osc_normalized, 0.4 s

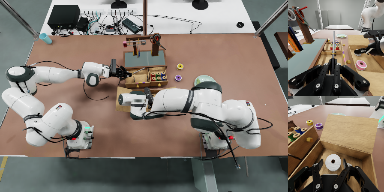R 242 -67 34, 23 -67 -70, -95 -33 0, 76. L 432 135 128, 7 -90 -43, -100 -7 0, 18. Camera -110 8 1027, 37 1 -93, 0 -100 -1

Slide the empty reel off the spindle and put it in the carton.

[-0.061, 0.171, 0.214, 0.001, 0.003, 0.212, -0.71, 0.000, 0.000, 0.000, 0.000, 0.000, 0.000, 1.00]
